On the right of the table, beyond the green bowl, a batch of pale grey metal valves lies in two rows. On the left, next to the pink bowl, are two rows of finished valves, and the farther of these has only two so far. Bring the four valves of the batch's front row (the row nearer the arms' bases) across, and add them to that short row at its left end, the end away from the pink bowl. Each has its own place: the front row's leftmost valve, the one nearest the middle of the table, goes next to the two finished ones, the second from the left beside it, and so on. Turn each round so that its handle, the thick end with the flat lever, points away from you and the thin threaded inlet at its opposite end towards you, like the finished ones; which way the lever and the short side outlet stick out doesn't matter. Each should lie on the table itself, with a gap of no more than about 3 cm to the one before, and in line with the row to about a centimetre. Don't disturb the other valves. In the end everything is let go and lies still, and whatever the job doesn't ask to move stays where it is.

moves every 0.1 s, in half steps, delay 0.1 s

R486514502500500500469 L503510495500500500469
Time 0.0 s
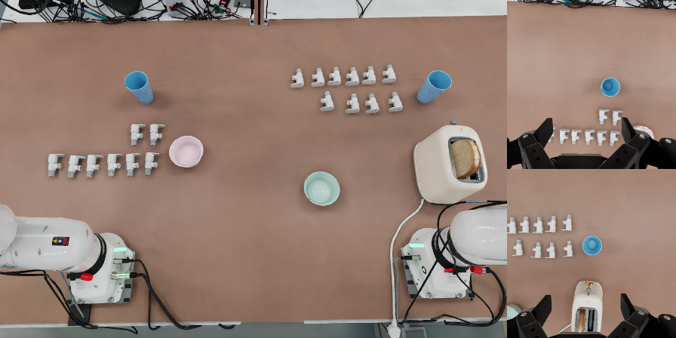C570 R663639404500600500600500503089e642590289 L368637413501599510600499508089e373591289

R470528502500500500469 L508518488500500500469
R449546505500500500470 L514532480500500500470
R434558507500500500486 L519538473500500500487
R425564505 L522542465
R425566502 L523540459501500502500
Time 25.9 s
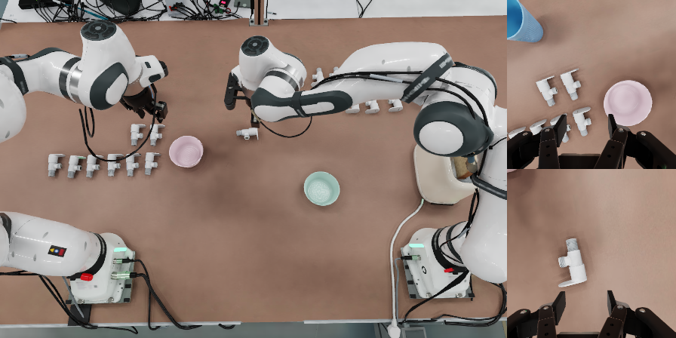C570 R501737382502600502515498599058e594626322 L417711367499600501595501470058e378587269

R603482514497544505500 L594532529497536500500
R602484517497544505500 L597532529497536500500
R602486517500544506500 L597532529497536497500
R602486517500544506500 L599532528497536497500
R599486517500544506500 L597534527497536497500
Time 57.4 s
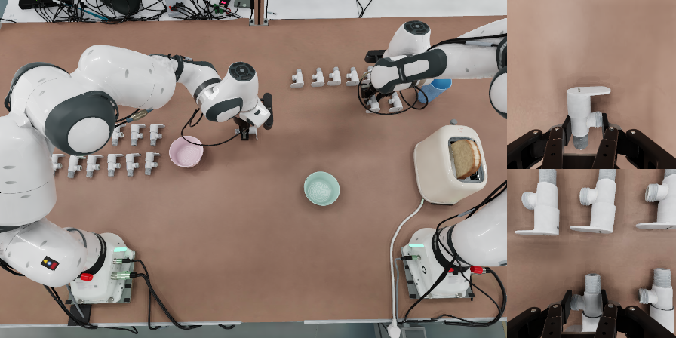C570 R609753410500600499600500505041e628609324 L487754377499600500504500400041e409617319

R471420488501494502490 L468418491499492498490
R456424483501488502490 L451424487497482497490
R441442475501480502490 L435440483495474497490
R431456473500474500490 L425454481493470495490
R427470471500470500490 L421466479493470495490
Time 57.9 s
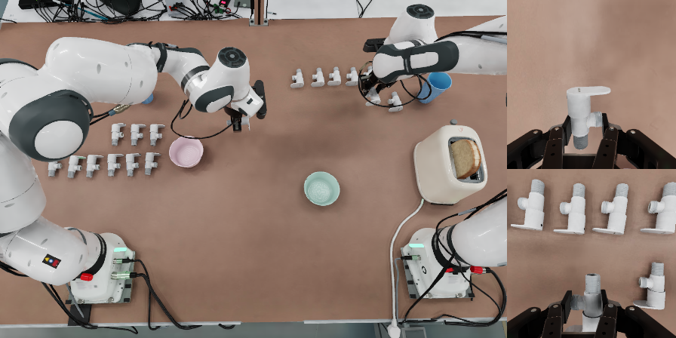C570 R601738408500600499599501513041e628603316 L476739378498600502513503401041e402608312

R425478472502468499490 L421474479495468494490
R425486475502468499490 L422482480496468493490
R426490477502468499490 L425486483499468493490
R426494477502468499490 L426490488499468493490
R425496478502468499490 L426492491501468492490
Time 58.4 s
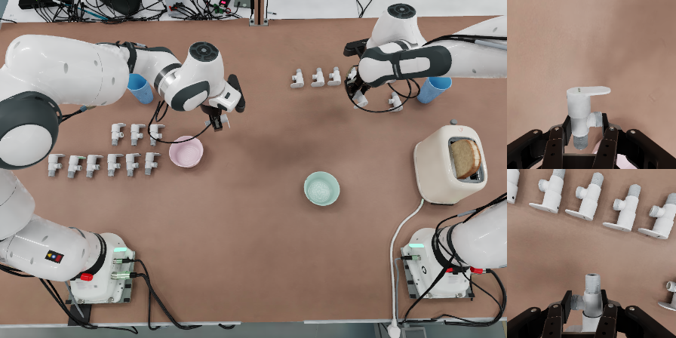C570 R587735403499600499595501531041e625602313 L460736376496600500531501405041e395601306

R423496482502470499490 L425492493501468492490
R422498483502470499490 L425494496502468490490
R420498487502468499490 L425492496502466490490
R417498490502468499490 L426492498502466490490
R415500494502468499490 L426492498503468492490
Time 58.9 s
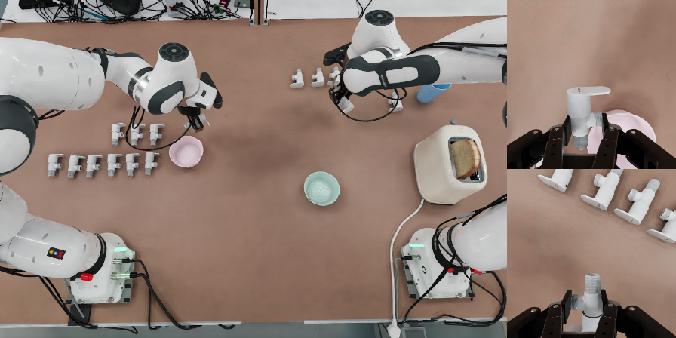C570 R572734397500600499587501549041e621602312 L442736375496600499549501413041e389596300

R414504496502468499490 L428492499503468492490
R412510497503470500490 L429492501503468492490
R411514498501470502490 L429492501503468492490
R408516498500468500490 L429490504503468492490
R408516501500468500490 L429490504503468492490
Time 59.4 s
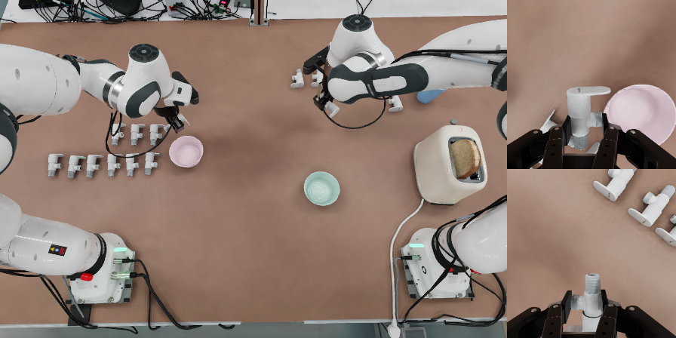C570 R557732392500600500576500565041e617602311 L424736373497600498565501424041e385593295

R405516501500468500490 L427490505505468493490
R405516501500470500490 L427490505505468493490
R404518499500470500490 L429490506505466493490
R404518499500470500490 L429490506506466492490
R404518499500468500490 L428492509506468492490
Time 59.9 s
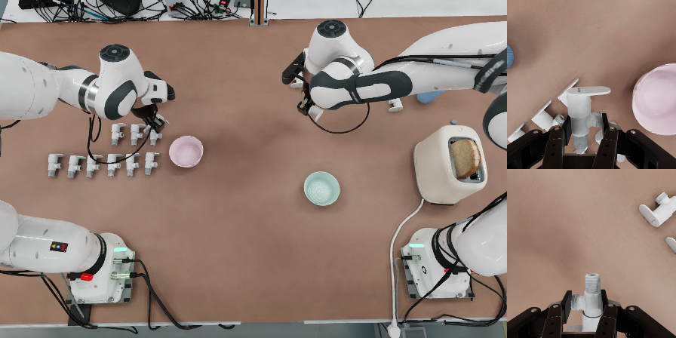C570 R542732387500600500561500579041e612605313 L407736372496600498579501439041e381591291

R404516499500468500490 L427492508506468492490
R402516498500468500490 L426492509505468493490
R401518499498470501490 L427490511506468495490
R400518497498470501490 L427490513506468495490
R401520499498470501490 L427490513508468493490
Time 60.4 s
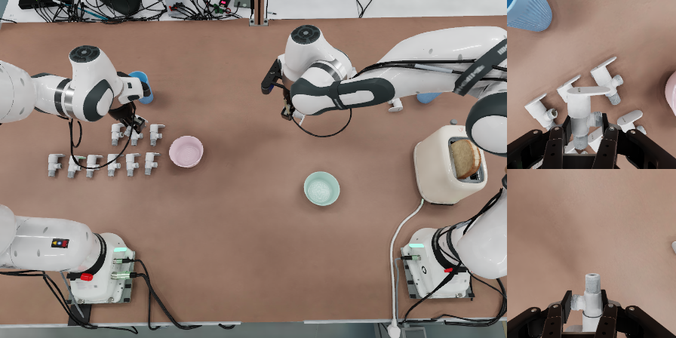C570 R526732383501600500544500590041e606609315 L389736371497600497590501456041e377590288

R400522497500470500490 L424492513508468493490
R400524497500468500490 L422492515508468493490
R398526496500468500490 L422496515506468495490
R398528496498470501490 L424498516507468496490
R400534497498470501490 L424504516507468496490
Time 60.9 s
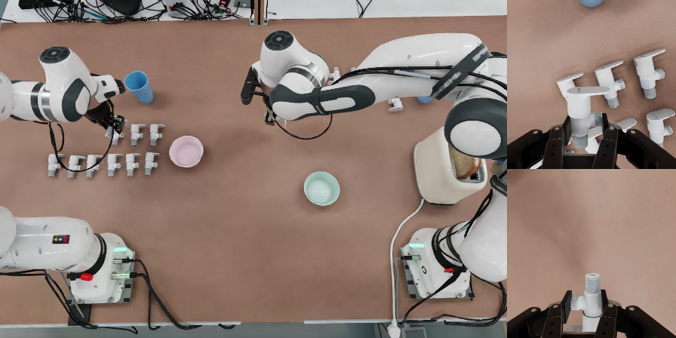C570 R509732378501600500523500597041e599616317 L370737370498600497597501476041e373590287

R401540496500470503490 L422508517507468496490
R402550498500470503490 L424520519507468496490
R405556495498470501490 L423530522507468496490
R416570499500474500490 L437550523506472498490
R429576504500480500490 L450564525505478496490
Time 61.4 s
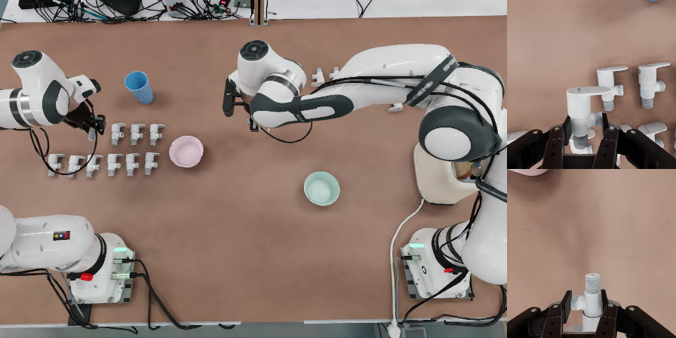C570 R496736375501600500505500600041e592624319 L356738369498600498600502494041e370590288

R446570508500486500490 L468564528505484496490
R462568512498492501490 L482562529505490496490
R475562514 L491554532503494497490
R482550516 L495540534
R483546514 L495536536
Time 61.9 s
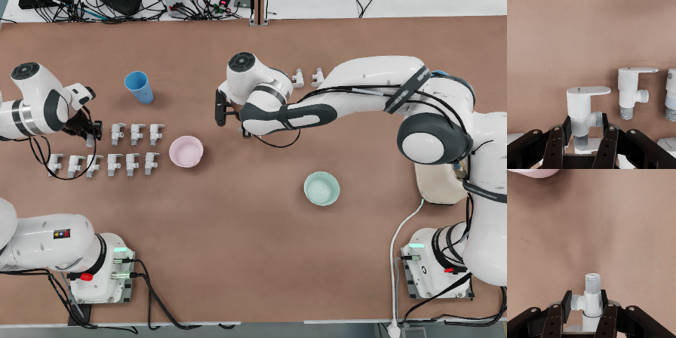C570 R490745373501600499498501600041e586633321 L351747368499600498600501502041e368593295

R482542513 L496532538506498498490
R482542513 L496530538506498498490
R482542513 L495530536
R482544513 L496530535
R482540513 L496526535
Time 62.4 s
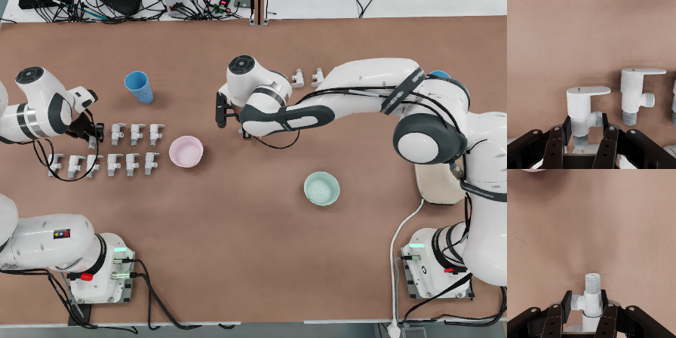C570 R490749374501600498498502600041e586635322 L351752368499600498600501503041e367595299

R482538513 L496524535
R482538513 L497524537
R482534513 L496522538
R482534513 L497520537
R481530514 L497518537
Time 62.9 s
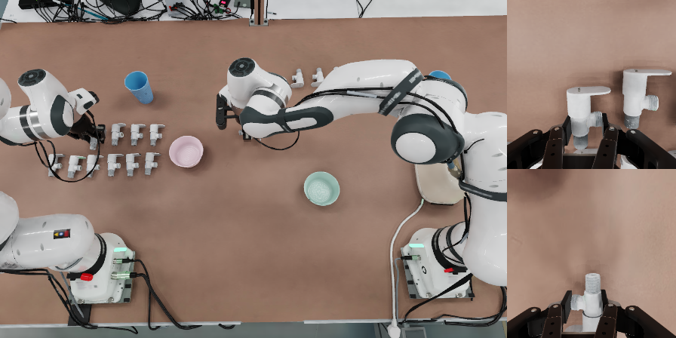C570 R490751373501600498498502600041e585637322 L351754368499600498600501503041e367596301

R482528516 L496516535
R483528514 L496514535
R483528514 L496512535
R485526510 L498512531
R488518508 L499510520
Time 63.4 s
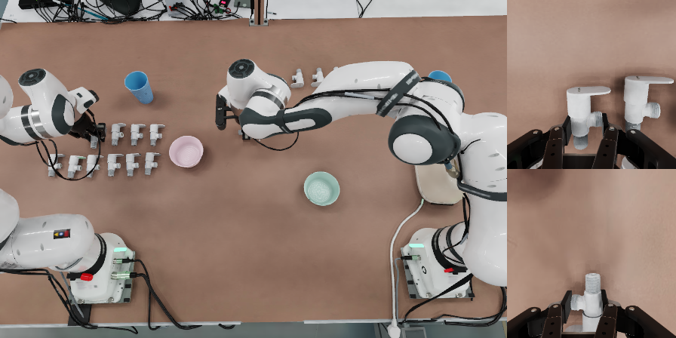C570 R489753374501600499497501600041e585638322 L350754370500600499600500504041e367596303

R493508504 L501508510
R497498503
R501496502
R504496499 L500494497
R504498499 L500494497
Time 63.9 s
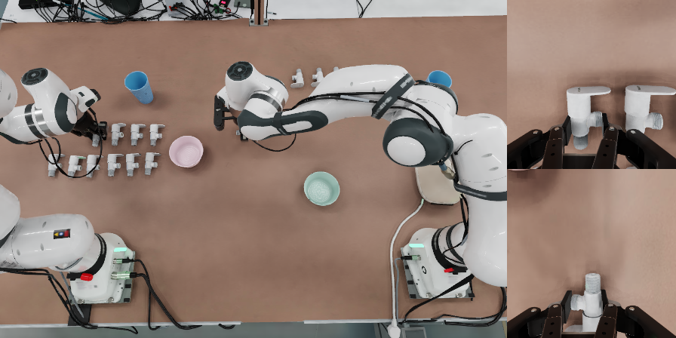C570 R487755375500600500497500600041e583641323 L350756373500600500600500503041e367598306

R505498496 L500494497
R505498496 L500494497
R505498496 L500494497
R505498496 L500494497
R505498496 L502494496
R505498496 L502494496
R505498496502500499514 L502494496500500500514
R505498496502500499510 L502494496500500500510
R505498496500500500510 L500496494500500500510
R505498496500500500506 L502498493500500500505
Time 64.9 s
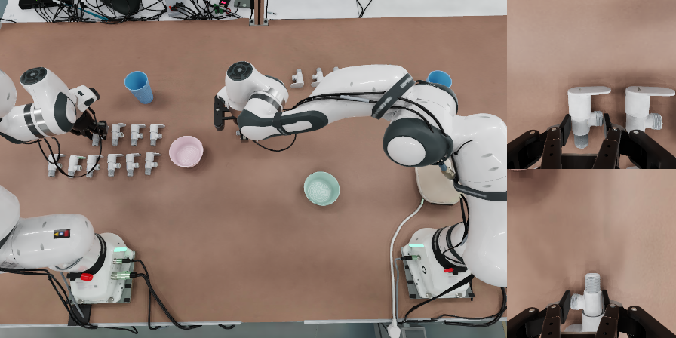C570 R487755376500600500497500600052e583641323 L350755374500600501600500503052e367598305

R505498496 L502502490
R505500496 L502504490
R503500497 L500504494
hold
hold
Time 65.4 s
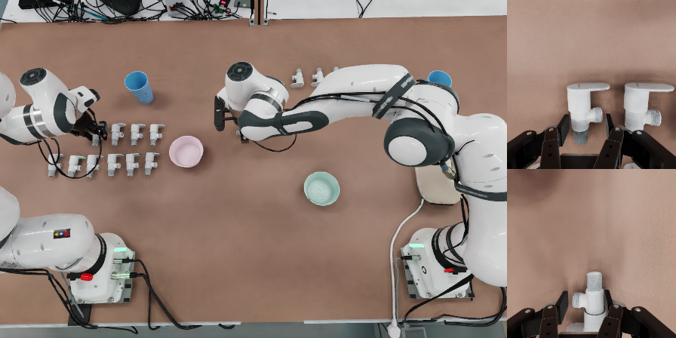C570 R487755375500600500497500600051e584640322 L350755372500600500600500503051e367597305

hold
hold
hold
R501480502 L500482503
R501460502 L500464503
